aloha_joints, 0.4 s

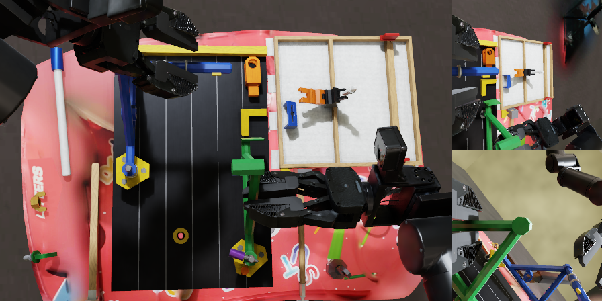R joints -7 -26 17 -69 -32 13 85, 329 -91 132, 0 100 -1, 79 0 -62, 14. L joints -53 28 -54 -83 12 32 -65, 511 1 226, -2 -70 -72, -100 2 0, 35. Camera 301 7 858, 14 -8 -99, -1 -100 8
[-0.925, 0.497, -0.944, -1.441, 0.205, 0.555, -1.141, 0.43, -0.122, -0.454, 0.303, -1.205, -0.551, 0.227, 1.477, 0.17]

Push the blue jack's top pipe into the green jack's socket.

[-0.926, 0.501, -0.938, -1.436, 0.204, 0.554, -1.136, 0.44, -0.122, -0.454, 0.303, -1.205, -0.551, 0.227, 1.477, 0.00]
